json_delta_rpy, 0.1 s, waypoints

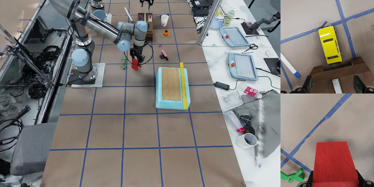R 397 -310 92, -17 -17 -97, 71 -70 0, 63. L 496 391 137, -14 -5 -99, 94 -31 -12, 70. Camera 434 -1117 997, 0 49 -87, 100 -1 -1

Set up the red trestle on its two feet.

{"right": {"position": {"x": 54.5, "y": 88.2, "z": 1.0}, "rotation": {"roll": -0.6, "pitch": 0.4, "yaw": 26.3}, "grip": 0.26}, "left": {"position": {"x": -2.9, "y": 32.9, "z": -52.1}, "rotation": {"roll": 2.6, "pitch": -7.4, "yaw": 13.1}}}
